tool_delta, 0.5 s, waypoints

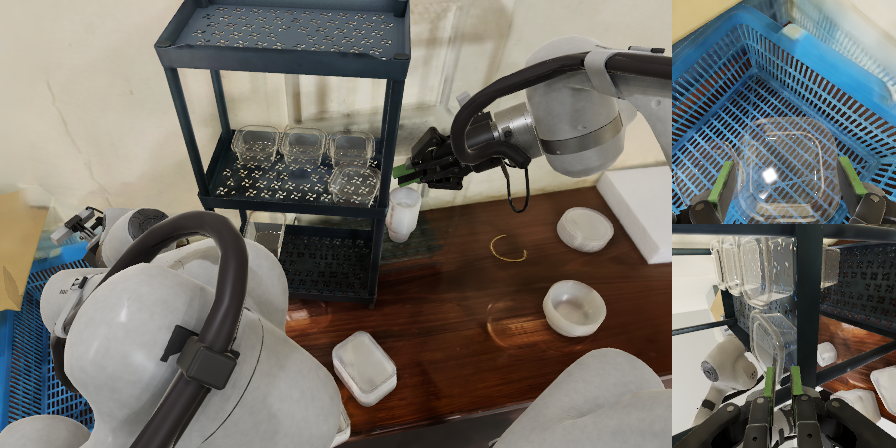R 117 561 594, -86 50 6, 50 87 -3, 17. L -458 786 525, -58 78 25, 43 3 90, 88. Camera 925, 0 76 65, 100 0 0

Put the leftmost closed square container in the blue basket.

R500500500500500500501 L475505549503499491487
